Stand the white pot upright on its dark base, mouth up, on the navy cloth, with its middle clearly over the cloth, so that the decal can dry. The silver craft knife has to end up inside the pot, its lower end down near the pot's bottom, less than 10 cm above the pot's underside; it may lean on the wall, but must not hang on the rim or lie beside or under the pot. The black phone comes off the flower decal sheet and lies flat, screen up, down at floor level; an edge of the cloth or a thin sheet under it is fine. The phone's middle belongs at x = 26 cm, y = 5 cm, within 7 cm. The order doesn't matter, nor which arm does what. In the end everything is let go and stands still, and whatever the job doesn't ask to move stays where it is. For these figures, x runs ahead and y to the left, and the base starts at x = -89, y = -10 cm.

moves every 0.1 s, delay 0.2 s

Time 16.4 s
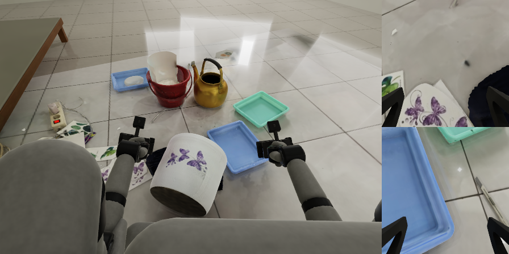C546 R587662379514570570598479502089e575604265 L445661382489570571598519496089e454604267

R489499477493496517500 L502498490498502482500
R486500477493495517500 L505500489497503482500
R486498478494495517500 L504498490497503482500
R488497478494496517500 L504496491498502482500
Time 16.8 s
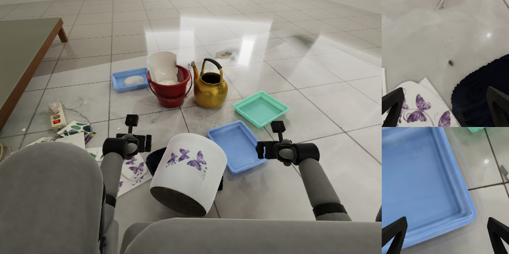C546 R580659373492576565600504508089e578604260 L446658380509572569600494493089e451604265

R486497477493496517500 L503496491498502482500
R486498478493495517500 L505497491498502482500
R486497479494495518500 L504498491497502482500
R487497479494496517500 L504499490497502481500
